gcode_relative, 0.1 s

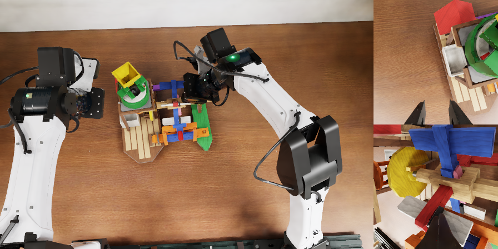R 406 19 148, 2 59 -81, 12 -80 -59, 0. L 360 243 240, 46 -6 -89, -14 -99 0, 21. Camera 19 32 914, 37 -2 -93, -4 -100 0

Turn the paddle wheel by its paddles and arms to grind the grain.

T1 G91 G1 X-2.8 Y0.0 Z-0.9
T2 G91 G1 X0.0 Y0.0 Z0.0 A0.0 B0.0 C0.0 S21.7
